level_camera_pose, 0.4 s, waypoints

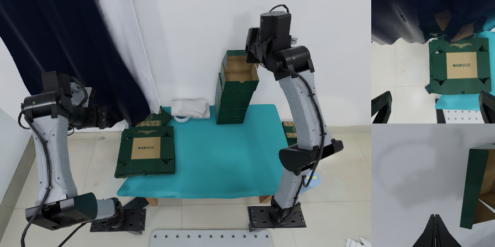R 210 429 614, -5 38 92, -3 92 -39, 2. L -332 585 402, 1 89 45, 100 -2 2, 98. Camera 903, -2 84 55, 100 2 0
R553607404495538592497592461002 L417646350501589545600498502098

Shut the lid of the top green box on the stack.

R551614416496536593501593464003
